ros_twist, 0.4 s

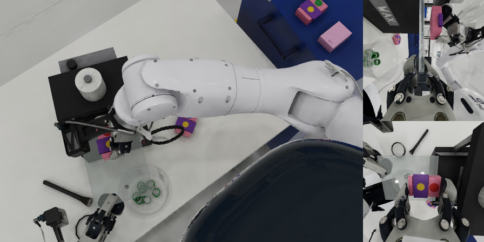R 480 26 227, 17 41 -90, 93 -38 0, 74. L 385 99 180, 43 -90 0, 0 0 100, 9. Camera 207 51 1052, 24 -20 -95, -65 -76 0

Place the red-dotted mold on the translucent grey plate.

right_twist: {linear: {x: 0.002, y: 0.001, z: -0.036}, angular: {x: -0.01, y: 0.00, z: 0.01}}
right_gripper: {position: 0.089}
left_twist: {linear: {x: 0.000, y: 0.000, z: 0.000}, angular: {x: 0.00, y: 0.00, z: 0.00}}
left_gripper: {position: 0.000}
